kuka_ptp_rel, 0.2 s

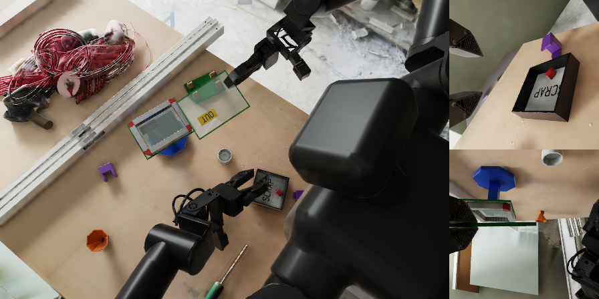R joints -110 -70 145 -102 39 -29 -40, 385 -154 210, 28 94 -20, 2 20 98, 5. L joints -83 67 -124 -137 -104 -16 15, 152 3 137, -21 -85 -48, 83 11 -54, 48. Camera 137 185 964, 17 -22 -96, -79 -62 0

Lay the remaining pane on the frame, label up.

R: PTP_REL {A1 4.00, A2 6.03, A3 -1.68, A4 3.04, A5 -2.73, A6 2.41, A7 -3.27}
R: GRIP(0.0)
L: PTP_REL {A1 2.16, A2 -2.72, A3 1.07, A4 1.04, A5 -7.18, A6 0.65, A7 3.69}
L: GRIP(50.4)
